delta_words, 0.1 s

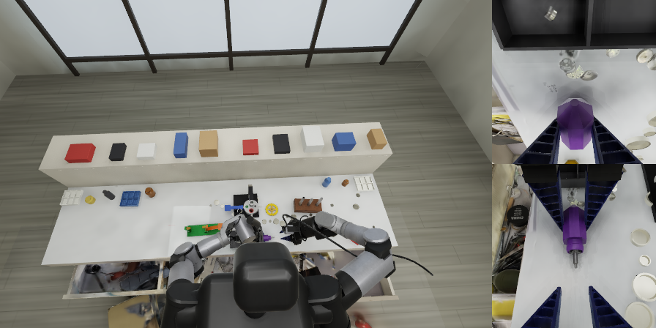R 183 1266 275, -70 72 -6, -9 0 100, 29. L 88 1300 267, 34 94 3, -8 0 100, 31. Camera 1317, 0 87 49, 100 0 0

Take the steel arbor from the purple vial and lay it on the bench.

R left 6 up 1 away 1 tipaway 0 close 1 L close 31
